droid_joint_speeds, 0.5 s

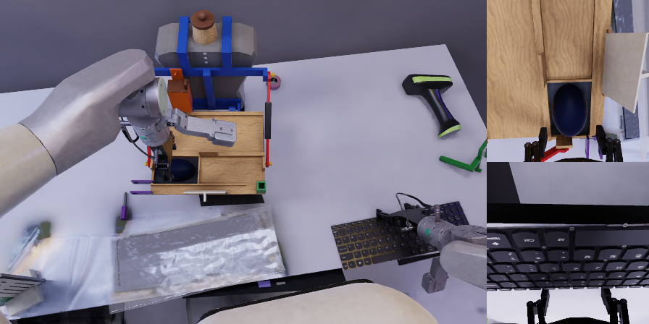R joints 70 102 -126 -125 -93 -5 25, 251 -394 14, 52 -2 -86, 3 100 0, 69. L joints -115 25 127 -87 -42 34 -62, 447 123 161, 2 -1 -100, -98 21 -2, 66. Camera 124 29 848, 38 -9 -92, -22 -98 0

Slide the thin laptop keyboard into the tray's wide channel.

[-0.04, 0.08, -0.02, -0.03, -0.07, 0.03, -0.04, 0.00, 0.00, 0.00, 0.00, 0.00, 0.00, 0.00, 0.00, 0.05]
